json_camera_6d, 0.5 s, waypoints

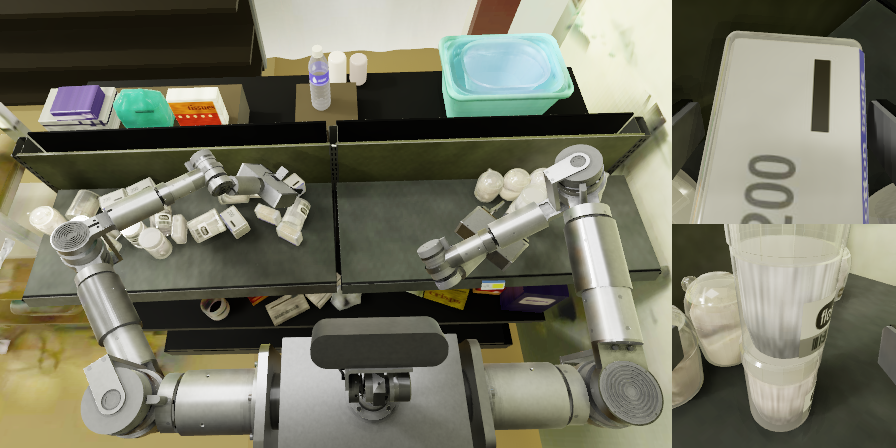R 464 -22 1068, 71 -49 50, 69 64 -35, 78. L -135 -117 1222, 45 -9 89, 74 59 -31, 62. Camera 1086, -2 -45 -89
{"right": {"position": [0.464, -0.022, 1.068], "rotation": [0.150, -0.593, -0.791, 0.686, 0.639, -0.348], "gripper": 0.078}, "left": {"position": [-0.135, -0.117, 1.222], "rotation": [0.496, -0.801, -0.336, 0.742, 0.592, -0.315], "gripper": 0.062}}

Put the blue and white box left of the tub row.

{"right": {"position": [0.464, -0.021, 1.067], "rotation": [0.149, -0.591, -0.793, 0.685, 0.640, -0.348], "gripper": 0.078}, "left": {"position": [-0.135, -0.116, 1.223], "rotation": [0.496, -0.801, -0.336, 0.742, 0.592, -0.315], "gripper": 0.057}}
